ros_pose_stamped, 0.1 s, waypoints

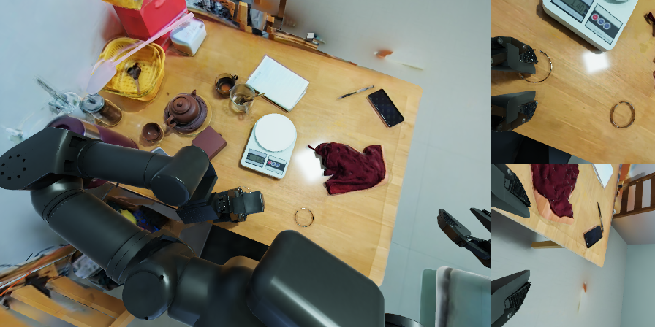R 371 -441 117, 74 32 -59, 38 -93 -4, 82. L 170 139 29, 16 -30 -94, -88 -48 0, 30. Camera 172 120 700, 20 8 -98, 34 -94 -1
right_pose: {position: {x: 0.3709, y: -0.4409, z: 0.1172}, orientation: {x: -0.878, y: -0.163, z: -0.439, w: 0.103}}
right_gripper: {position: 0.0824}
left_pose: {position: {x: 0.1705, y: 0.1394, z: 0.0295}, orientation: {x: 0.846, y: -0.504, z: 0.149, w: 0.089}}
left_gripper: {position: 0.0296}

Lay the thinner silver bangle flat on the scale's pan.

left_pose: {position: {x: 0.1700, y: 0.1395, z: 0.0160}, orientation: {x: 0.847, y: -0.504, z: 0.145, w: 0.093}}
left_gripper: {position: 0.0000}
